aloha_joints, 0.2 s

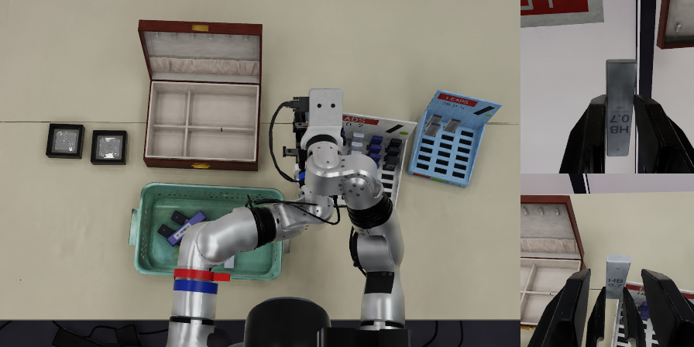R joints -95 -21 12 29 100 67 -79, 427 -43 294, 84 7 -53, 5 -100 -5, 38. L joints -105 16 -99 19 71 16 -72, 432 -41 228, 99 4 -13, -4 100 6, 19. Camera 1 35 1367, 28 1 -96, 3 -100 0
[-1.840, 0.284, -1.733, 0.330, 1.240, 0.277, -1.259, 0.24, -1.661, -0.369, 0.215, 0.503, 1.747, 1.163, -1.384, 0.47]

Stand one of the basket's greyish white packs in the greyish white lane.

[-1.845, 0.285, -1.729, 0.334, 1.238, 0.277, -1.261, 0.08, -1.662, -0.369, 0.217, 0.504, 1.747, 1.163, -1.383, 0.47]
